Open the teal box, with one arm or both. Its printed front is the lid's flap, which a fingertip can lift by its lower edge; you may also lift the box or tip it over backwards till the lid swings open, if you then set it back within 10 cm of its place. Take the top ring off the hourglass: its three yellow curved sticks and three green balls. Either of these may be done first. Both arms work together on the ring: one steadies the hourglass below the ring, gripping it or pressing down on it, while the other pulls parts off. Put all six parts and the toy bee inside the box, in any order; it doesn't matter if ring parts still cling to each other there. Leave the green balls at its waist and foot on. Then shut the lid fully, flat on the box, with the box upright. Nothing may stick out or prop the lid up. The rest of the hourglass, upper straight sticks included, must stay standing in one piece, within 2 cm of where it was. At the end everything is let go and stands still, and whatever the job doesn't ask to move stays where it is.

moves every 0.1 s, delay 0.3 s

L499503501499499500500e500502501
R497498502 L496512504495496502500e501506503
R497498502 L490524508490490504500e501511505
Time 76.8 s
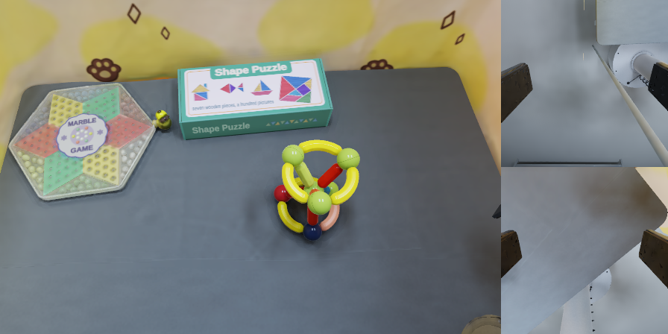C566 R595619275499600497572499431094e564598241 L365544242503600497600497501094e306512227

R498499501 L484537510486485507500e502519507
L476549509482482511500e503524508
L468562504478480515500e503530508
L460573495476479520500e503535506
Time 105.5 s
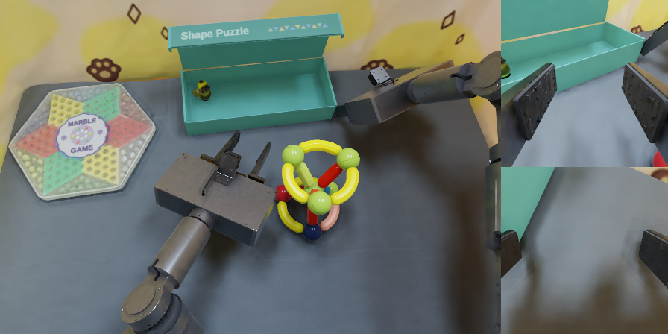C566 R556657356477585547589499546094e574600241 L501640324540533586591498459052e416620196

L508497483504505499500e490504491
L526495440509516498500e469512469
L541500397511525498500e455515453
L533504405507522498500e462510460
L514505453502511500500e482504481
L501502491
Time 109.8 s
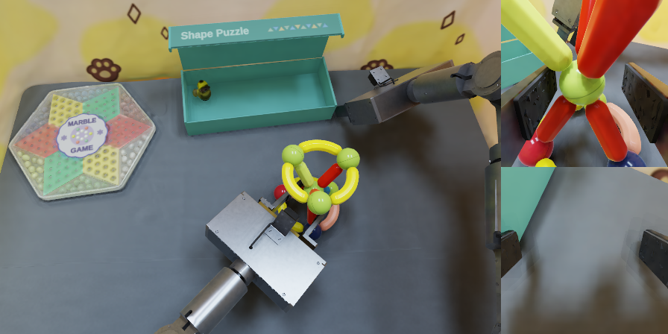C566 R556657356477585547589499546094e574600241 L529640300566520572574500433052e423620184

L498500501e504499496
L498500501
L498500501
hold
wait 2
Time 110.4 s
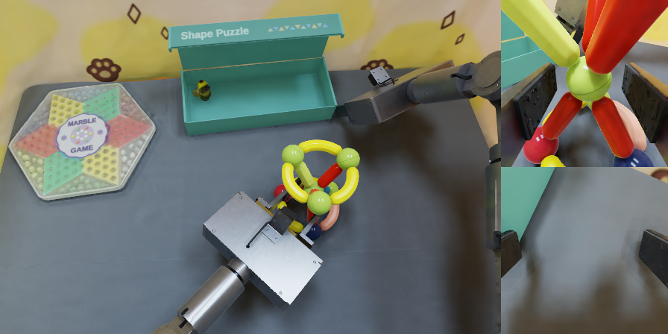C566 R556657356477585547589499546094e574600241 L528640301566520572574501433052e423620183

hold
L500501500501500499474e509498492
L500502500501500499474e509497492
L500501500500500500491
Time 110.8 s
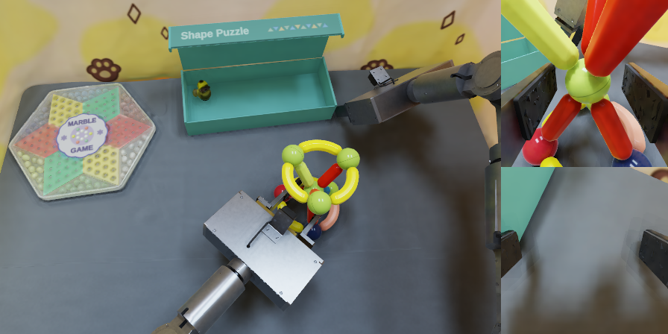C566 R556657356477585547589499546094e574600241 L528641301566520572574501433052e424620183

L500501499500500500493
L501500499500500500493e505499496
L500501500500500500493
hold
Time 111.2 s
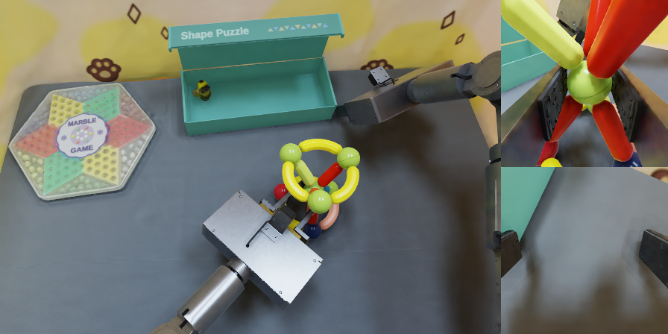C566 R556657356477585547589499546094e574600241 L527640301566519573574500433033e425619182

hold
hold
hold
hold
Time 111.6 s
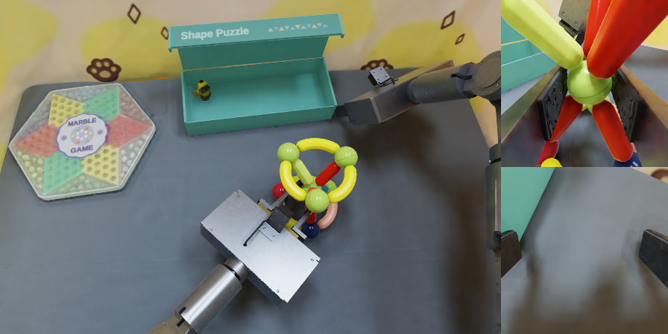C566 R556657356477585547589499546094e574600241 L527640301566519573574500433033e425619182

hold
hold
L500501500500500500514
L500502499500500500511
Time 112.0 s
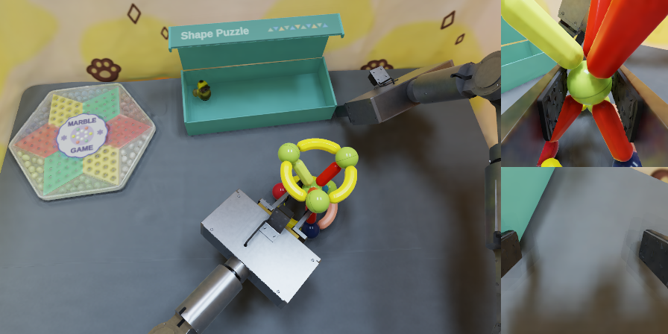C566 R556657356477585547589499546094e574600241 L527640301566519573574501433033e425619182

L499502499
L499502500
hold
hold
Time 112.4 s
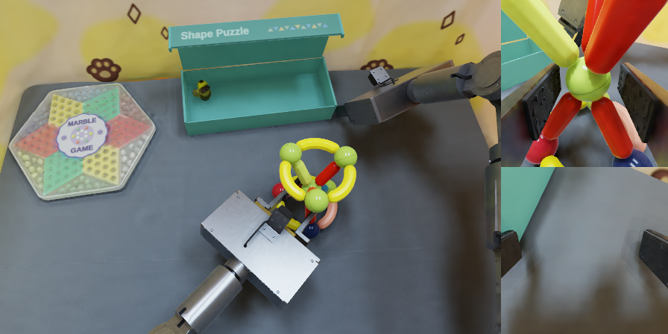C566 R556657356477585547589499546094e574600241 L526641301566519573574501433044e425619181

hold
hold
hold
L500500500500500500482
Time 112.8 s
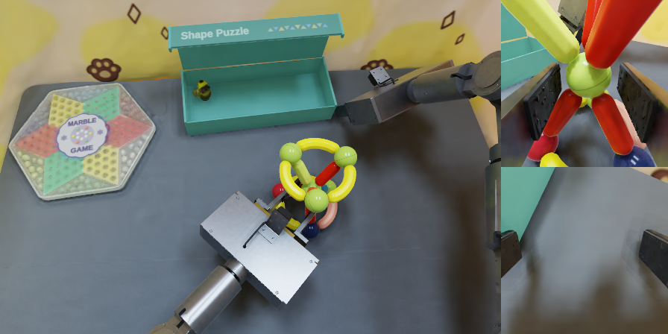C566 R556657356477585547589499546094e574600241 L526641301566519573574501433044e425619181

L501500500500500500482
L500500500500500500493
L500500500500500500493
L500501500500500500493
hold
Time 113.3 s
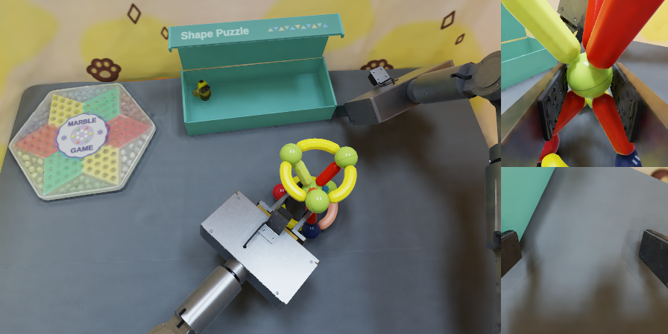C566 R556657356477585547589499546094e574600241 L526641301566519573574501433033e425619181

hold
hold
hold
R500491496500500500460
R500482492500500500460
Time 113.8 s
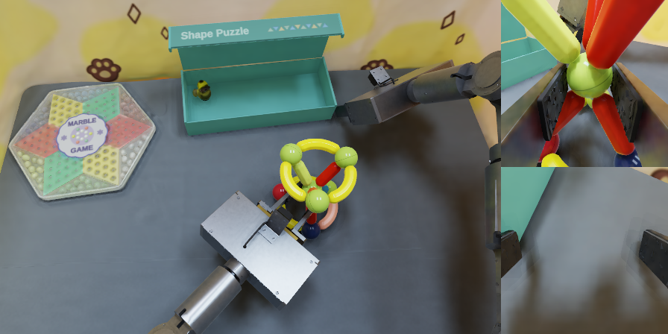C566 R556657356477585547589499546094e574600241 L526641301566519573574501433033e425619181

R500471488499501500465
R500463485499501500482
R496461481500501500493
R494462480
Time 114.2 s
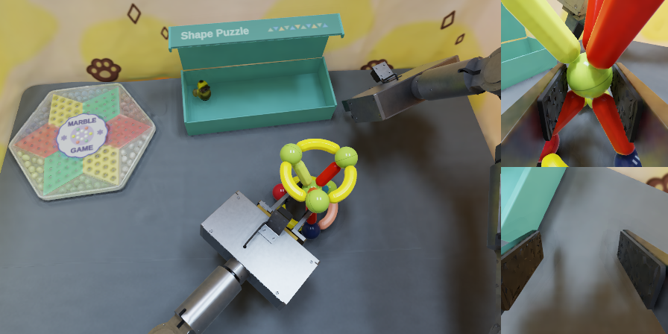C566 R556649353476585546589500546047e572601241 L526641301566519573574501433033e425619181

R487468475499501499500
R482472472
R478476470499501500500e490506490
R479477470e493506491
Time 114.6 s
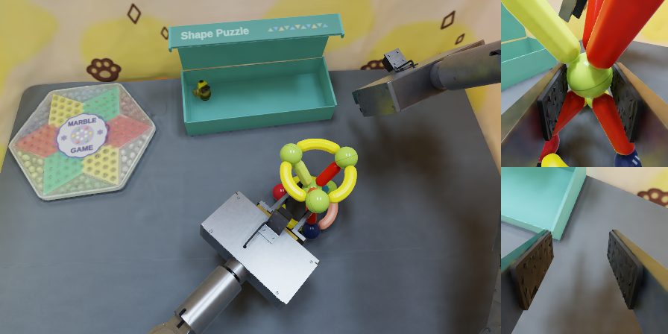C566 R553633345477586546590500544042e568601239 L526641301566519573574501433033e425619181

R479477470500501499500
R478477470
R477476469500501500500
R479476470499502500500e496500499
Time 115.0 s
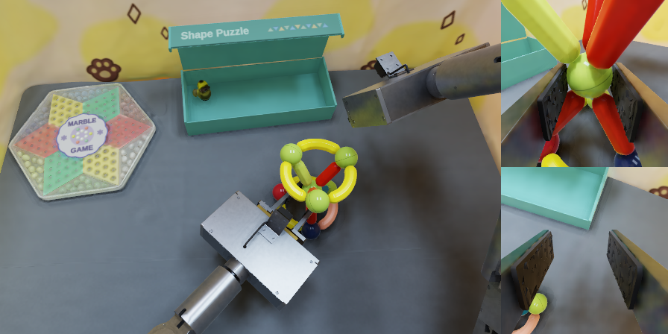C566 R544623332479586546591500542042e563603235 L526641301566519573574501433033e425619181

R479477470e499499502
R480476471
R478476471500501500500
R478476471500502500500
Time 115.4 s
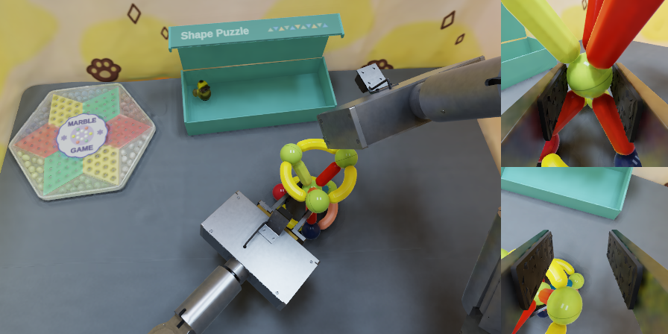C566 R533613318480587545591500541041e557603233 L526641301566519573574501433033e425619181

R478476470e496492508
R478476470499501499500e500491513
R490486484
R498497497
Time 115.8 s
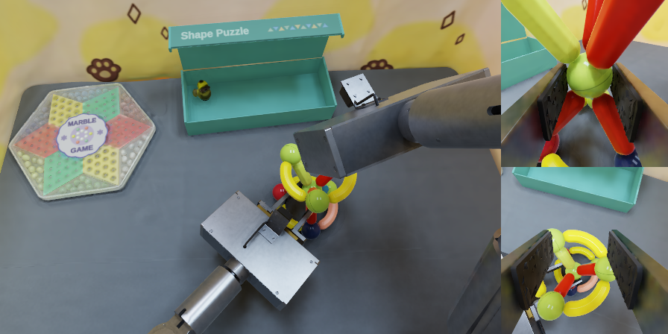C566 R523602305480587545592501539041e552600234 L526641301566519573574501433033e425619181

hold
hold
hold
R497516500e501511487
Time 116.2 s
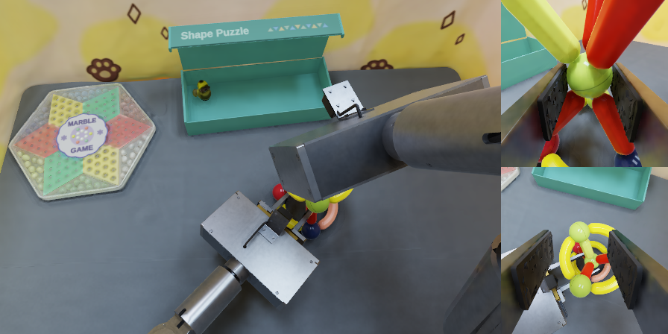C566 R520598301481587545592500538041e552601233 L526641301566519573574501433033e425619181

R489551497e503531460
R482578489e505543438
R484564487500500500500e504533446
R493529491e502514475
R499506497
hold
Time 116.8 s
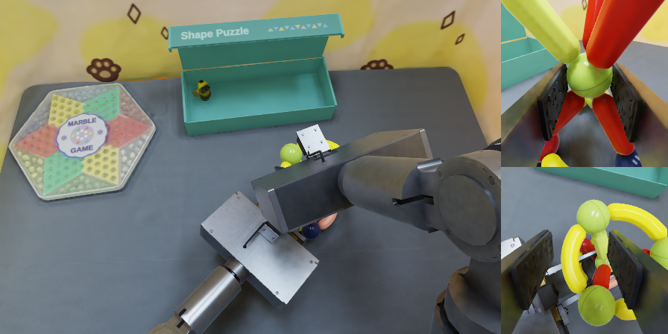C566 R514623298481587545592500539041e553609220 L526641301566519573574501433033e425619181

hold
hold
R500499500500500500460
R500499500500500500460
R499500500500500501479
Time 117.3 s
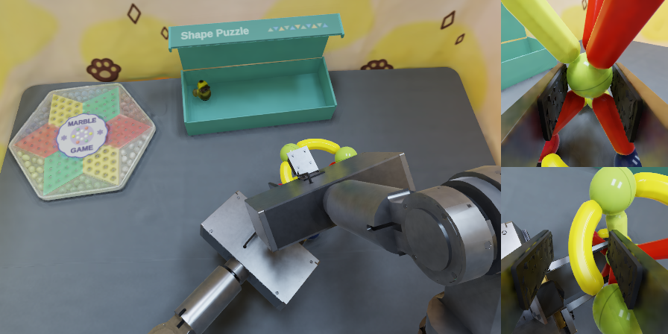C566 R514625297481587545592500539041e553612215 L526641301566519573574501433033e425619181

R500500500500500500483
R500500500500500500483
R500500500500500500483
R500496500
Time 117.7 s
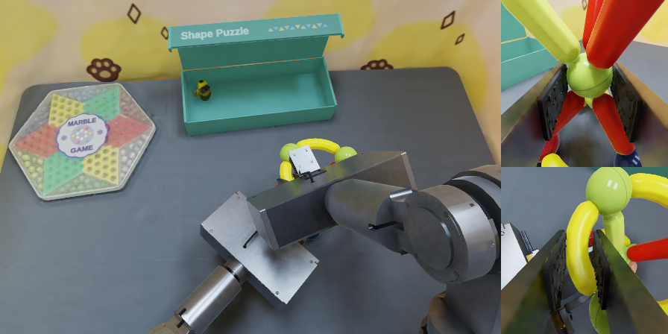C566 R515625298482587545592500539018e553612216 L526641301566519573574501433033e425619181

R500492500
R500483503e509494520
R501476504e512490528
R504472516506506501490
R506470526510513503490
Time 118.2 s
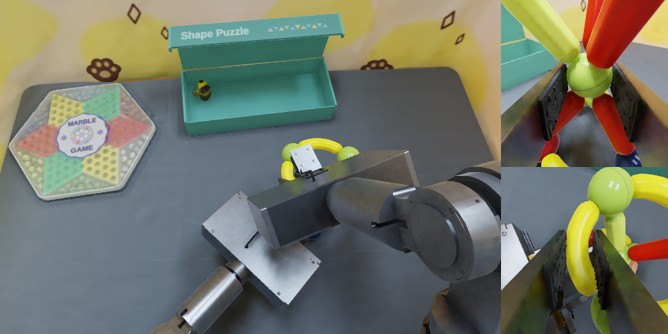C566 R514621298481587545592501538018e554611218 L528641301566519573574501432033e426619181

R508471534508511503490e507488523
R508471541506507502490e513483534
R507483526504504500490
R502495507
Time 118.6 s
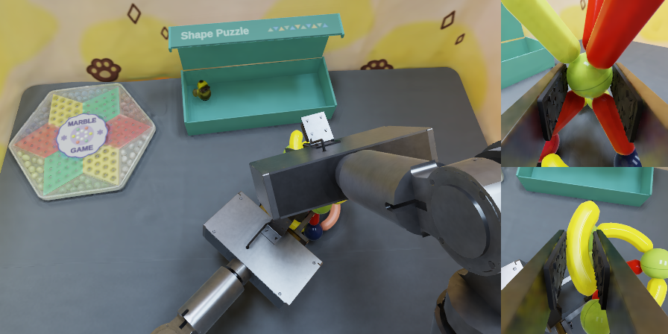C566 R516609307485582555597500526018e556607227 L528641301566519572574501432033e426619181

hold
hold
hold
R500501504e500500501
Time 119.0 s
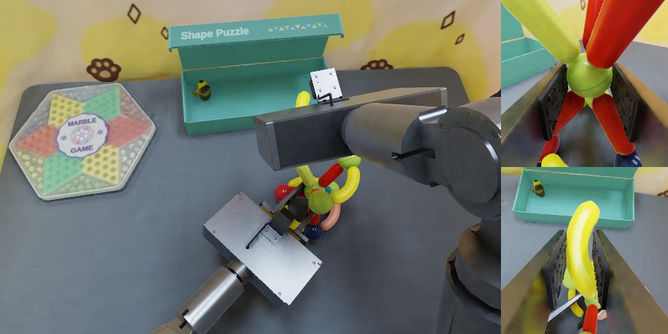C566 R518604315487580559598500522018e558603233 L528641301566519572574501432033e426619181

R501505514e501499502
R502512526e502498503
R503519537e503497505
R505525545e503496507
R508533549e503495508
R509538551e503494509
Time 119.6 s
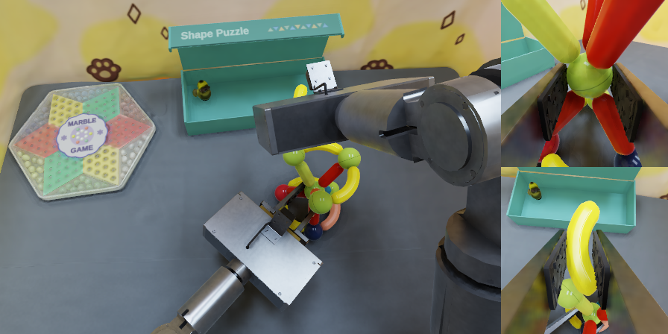C566 R519610324487580558598500522018e558603234 L528641301566519572574501432033e426619181

R510544550e504493510
R511548546e504492510
R512550540e504492510
R511549533e504492510
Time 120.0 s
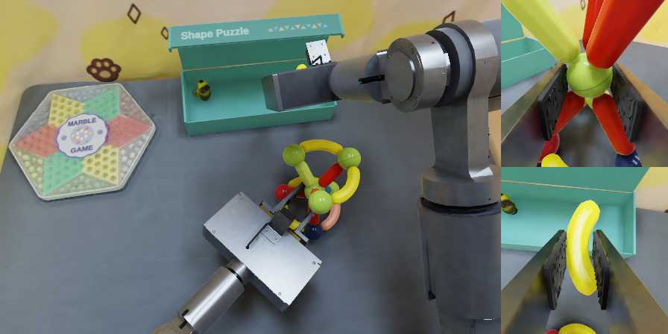C566 R522626346487580558598499522018e560601237 L528641301566519572574501432033e426619181

R510546526e504492510
R508541519e503493508
R506536513e502494507
R504525508e502495506
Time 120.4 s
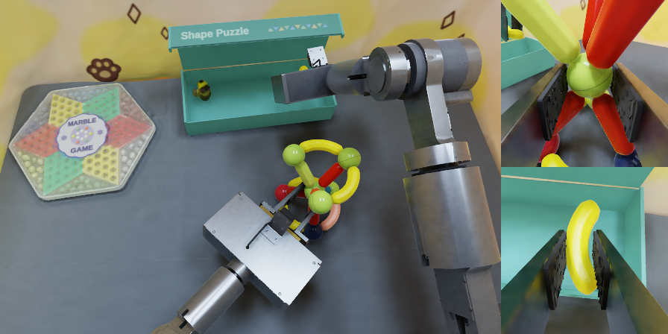C566 R527647360487580558597500522018e562599240 L528641301566519572574501432033e426619181

R503514504e501497504
R501505502e500498502
hold
hold
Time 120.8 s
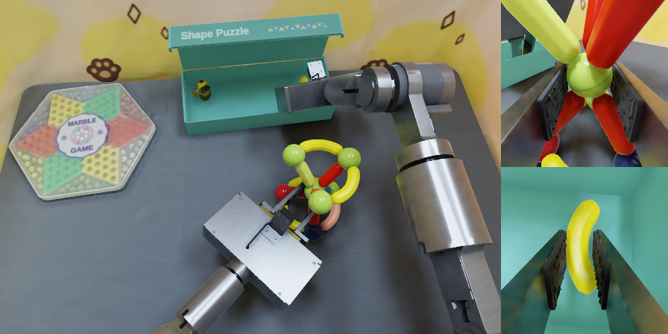C566 R529659364487580558597500522018e562597242 L528641301566519572574501432033e426619181

hold
hold
R500500500499499500523
R500500500499500500523
R501500500500500500513
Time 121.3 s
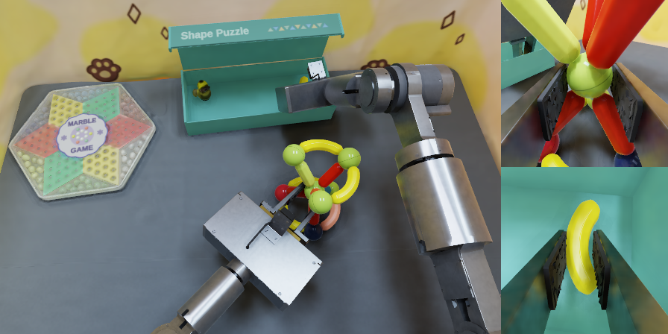C566 R529659364487580558598500522018e563597243 L528641301566519572574501432033e426619181

R500500499
hold
hold
R501491496
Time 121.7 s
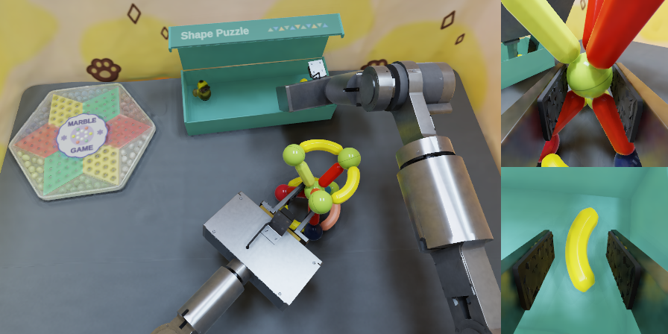C566 R529658365487580558597499523040e563597243 L528641301566519572574501432033e426619181

R502481493
R502471485500492499500
R502463478499485499500
R503462473499483499500
R503466468498483499500e521508498
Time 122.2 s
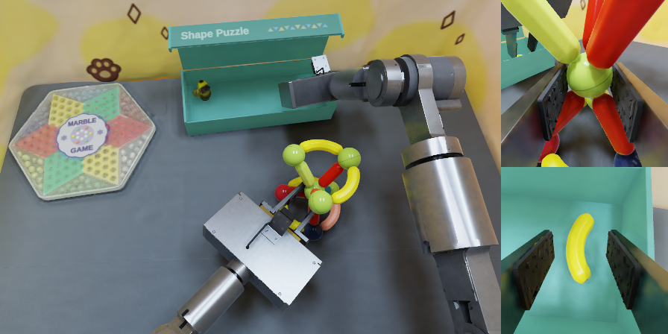C566 R529650362484580557596499528040e564598242 L528641301566519572574501432033e426619181

R503469467498483499500e521505501
R503468467499482498500
R503467467499483499500
R503467466498483499500
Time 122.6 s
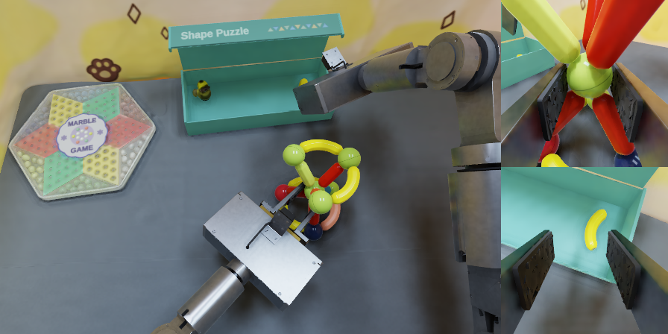C566 R531635349472582549585498552040e570601240 L528641301566519572574501432033e426619181

R503468466498482498500
R503466468499482499500
R503467468499483499500
R503467467499483498500
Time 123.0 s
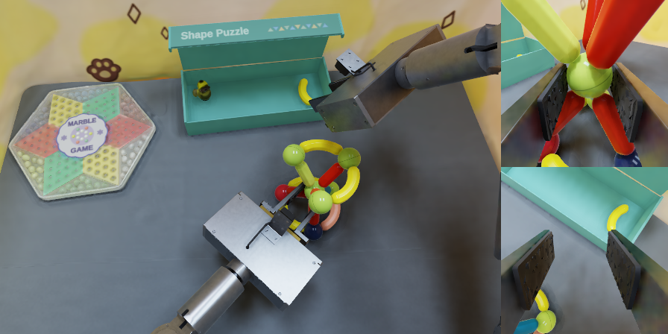C566 R531622333462584538568498573040e576600243 L528641301566519572574501432033e426619181

R502481481499490499500
R501495497
hold
hold
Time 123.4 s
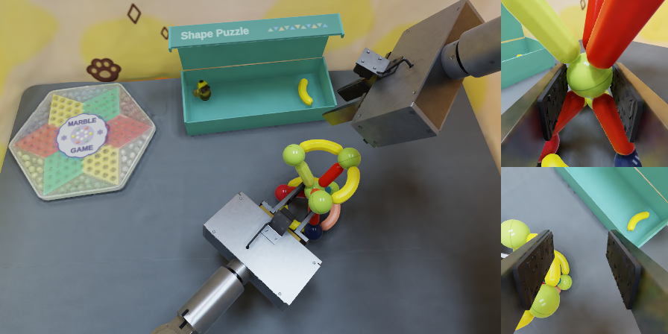C566 R532609322455585528550498586040e579597247 L528641301566519572574501432033e426619181

hold
R498505498500497500500e500501499
R495517493499490499500e499503496
R492529486498483498500e498505495
R490534482498479498500e497506493
R490530483499481499500e497506494
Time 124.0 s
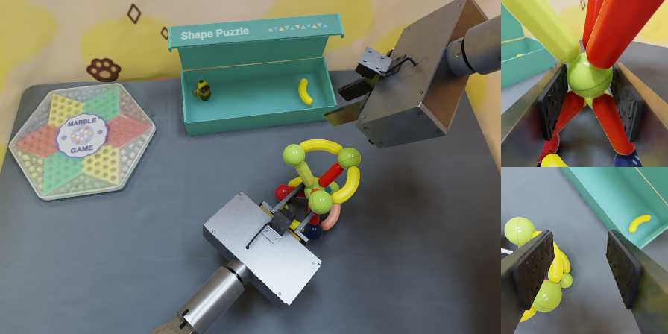C566 R532612320455586524544499590040e580597247 L528641301566519572574501432033e426619181

R493520488499488500500e498504495
R498508495499496500500e500501498
hold
hold
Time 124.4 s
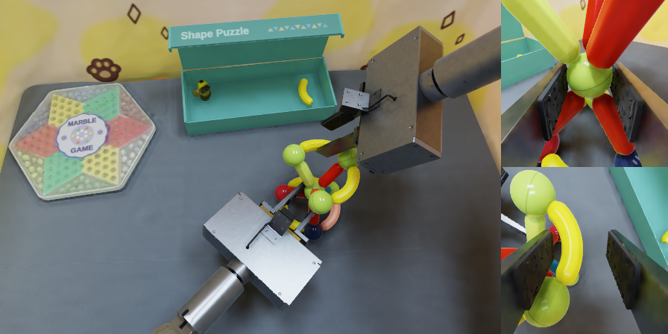C566 R529625314452587510520500598040e579599245 L528641301566519572574501432033e426619181

hold
hold
R500500500500500500460
R500500500500500500460
R500500500500500500480
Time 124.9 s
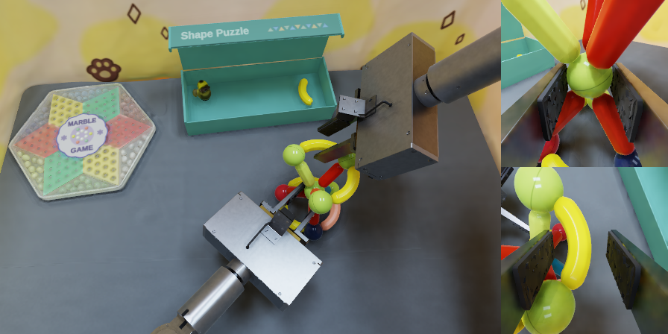C566 R528625314452587509519501598040e579599244 L528641301566519572574501432033e426619181

R500500500500500500483
R500500500500500500483
R499500500500500500483
R500496500
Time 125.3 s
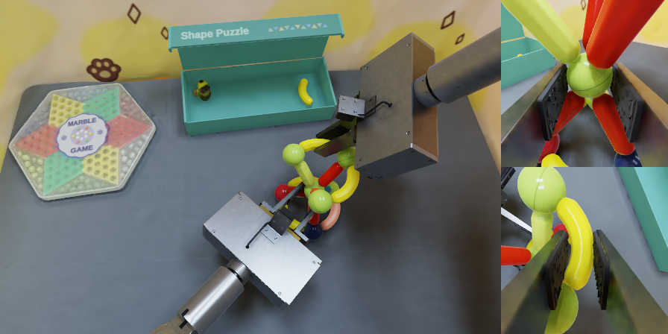C566 R528625313451587509519501598018e579599245 L527641301566519573574501433033e426619181

R500492500
R499484502
R499477504
R497472515501508501490
R495471525502515502490
R492471535502517502490
R491471542501518501490
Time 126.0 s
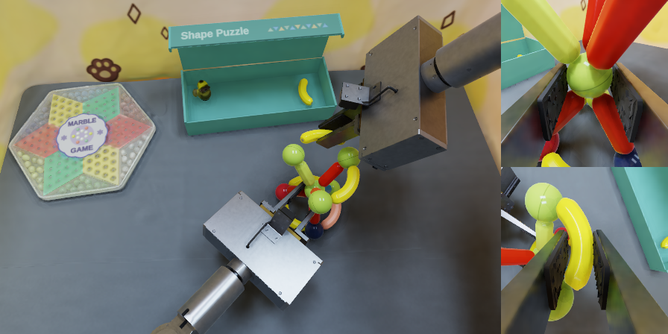C566 R528616316452587511524501597018e577594249 L528641301566519573574501433033e426619181

R494483524501510501490
R498495505
hold
hold
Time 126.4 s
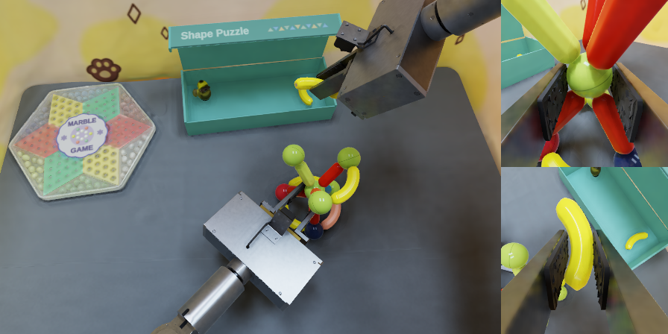C566 R525605331454585525545498589018e573588253 L528641301566519573574501433033e426619181

hold
R499502503499501500490e499499500
R498510511499506500490e497500499
R496520521498513500490e494504496
R495529529498518501490e491504494
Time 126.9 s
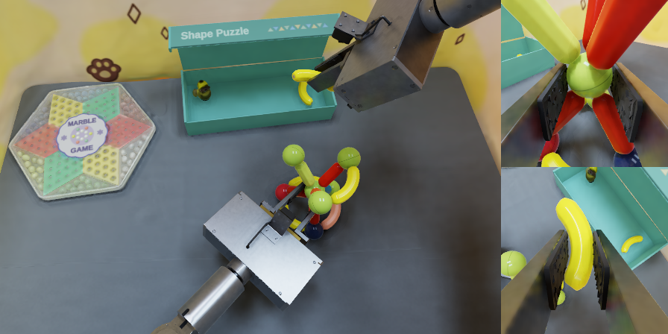C566 R525606330454586524545499589018e572588253 L528641301566519573574501433033e426619181

R495538533498521501490e489507492
R496544535499524500490e488507491
R497549533500524500490e487507490
R498551531501523500490e486507490
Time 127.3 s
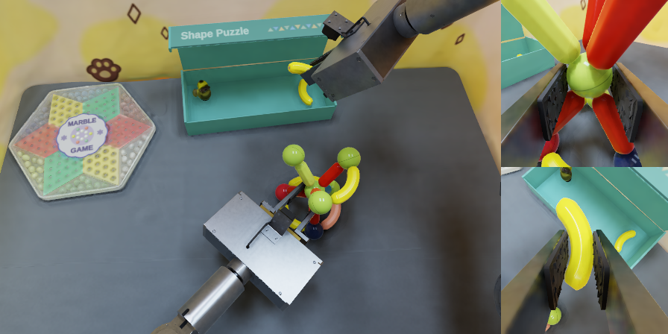C566 R524617343460586533567502574018e569589252 L528641301566519573574501433033e426619181

R498550527502522500490e485506490
R496548521503519500490e486506490
R495542516504516500490e487506490
R494536512505513500490e489505491
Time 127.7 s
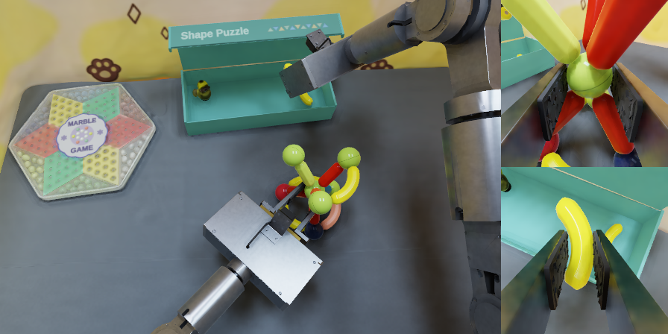C566 R523639357475585546589502545018e564592248 L528641301566519573574501433033e426619181

R493529508505510500490e491505492
R493521504504506501490e493503493
R496512501502503501490e496502496
R498505500e498500499
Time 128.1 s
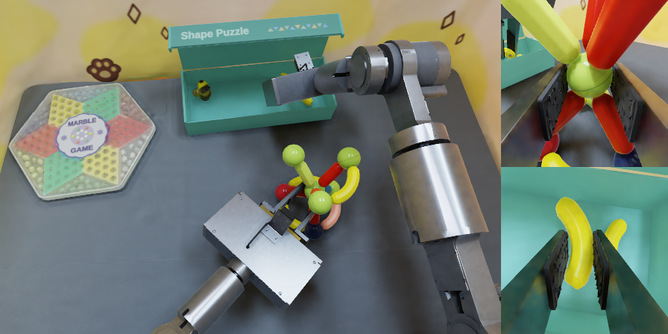C566 R521655363486581556597500525018e559594244 L528641301566519573574501433033e426619181

hold
hold
hold
hold
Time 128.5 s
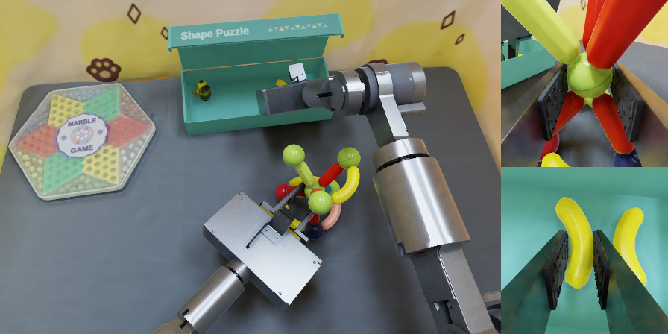C566 R520659363487580558597500522018e558595242 L528641301566519573574501433033e426619181

R500500500500500500524
R500500500500500500524
R500500500500500500513
hold
hold
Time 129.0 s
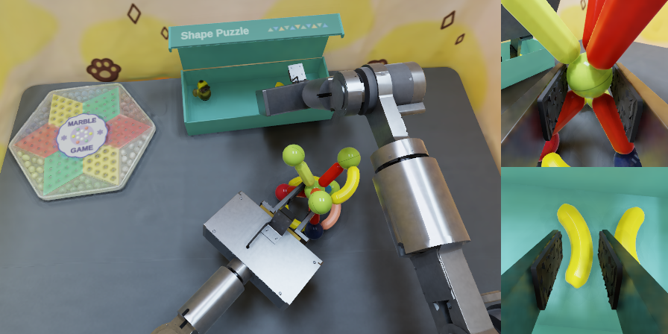C566 R520659363487580558597500522041e557595242 L528641301566519573574501433033e426619181

hold
R501491496
R502482493
R504473485499506500500
R505467477498512500500
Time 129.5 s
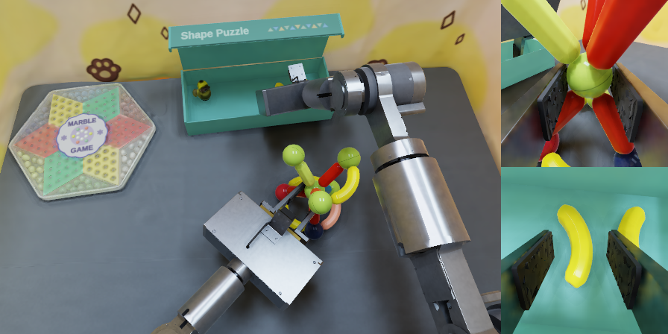C566 R520657362487580558598500522041e557595241 L528641301566519573574501433033e426619181

R504468470498513500500e493509487
R506471467498513500500e498511487
R508475464498513500500
R507476463498513500500
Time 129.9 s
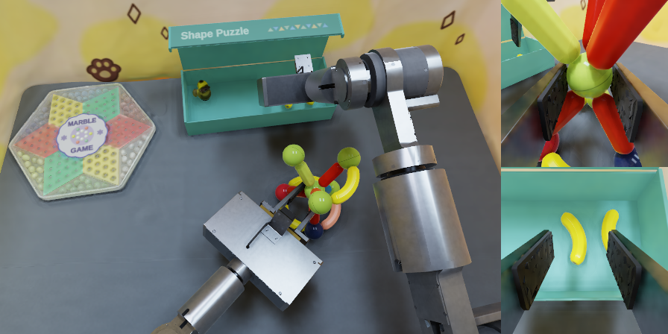C566 R521643354495581558600501508041e553598237 L528641301566519573574501433033e426619181

R507477463498513500500
R505475463498513500500e499503496
R506476462498513500500e504502501
R507477463498513500500
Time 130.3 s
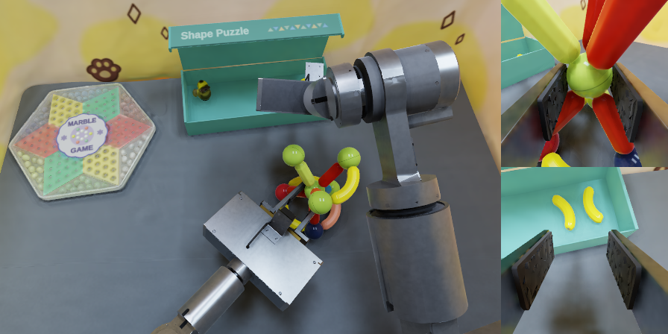C566 R525632338506583555599501487041e550601232 L528641301566519573574501433033e426619181

R507476464498513500500
R507476463498513500500e498496505
R506475463498514500500e502494510
R508474465498513500500
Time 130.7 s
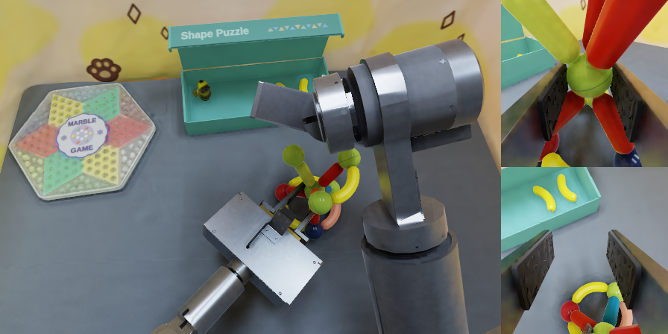C566 R528622322517585550594500467041e548601231 L528641301566519573574501433033e426619181

R507474464498513500500
R506475463498513500500e497489512
R503485479499507500500e503493512
R500495497
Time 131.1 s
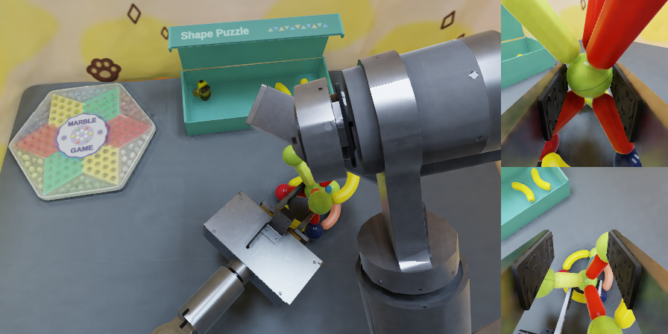C566 R531612306527586543585499448041e546598233 L528641301566519573574501433033e426619181

R500500500
hold
hold
R502510498e498508488
